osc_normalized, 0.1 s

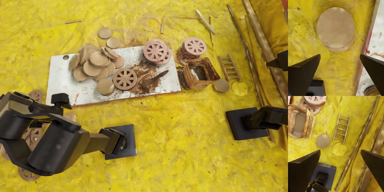R 212 -351 210, 28 8 -96, 25 -97 0, 86. L 133 526 47, -1 -4 -100, 100 0 -1, 86. Camera 14 189 609, 30 -3 -95, -13 -99 -1

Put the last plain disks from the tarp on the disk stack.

[0.000, 0.000, 0.000, 0.000, 0.000, 0.000, -0.99, -0.011, 0.009, -0.006, 0.000, 0.001, 0.036, -0.99]
